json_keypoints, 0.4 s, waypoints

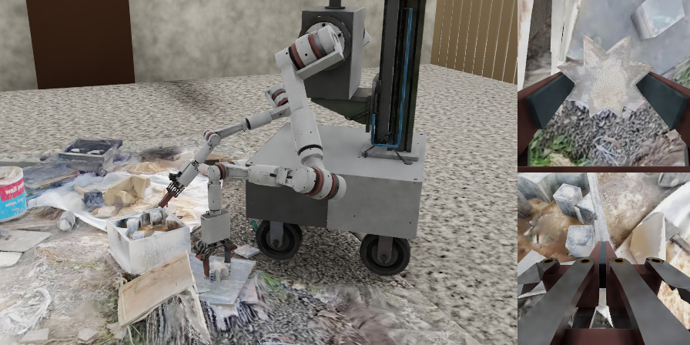R 664 136 150, 53 44 -73, 64 -77 -1, 0. L 293 511 128, -1 1 -100, -57 -82 0, 68. Base. Camera -272 1903 995, 28 -90 -34, -96 -30 0
{"right": {"points": [600.6, 83.1, 237.6, 657.5, 143.7, 150.4, 670.2, 128.2, 150.3]}, "left": {"points": [294.4, 510.0, 248.0, 267.8, 474.8, 128.0, 318.2, 547.4, 128.1]}, "base": [0.0, 0.0, 0.000]}

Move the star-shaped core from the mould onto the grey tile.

{"right": {"points": [600.7, 83.2, 237.6, 657.3, 143.1, 149.7, 669.9, 127.6, 149.6]}, "left": {"points": [294.6, 510.3, 240.2, 279.4, 491.7, 120.2, 306.7, 531.1, 120.3]}, "base": [-0.1, 0.0, 0.000]}
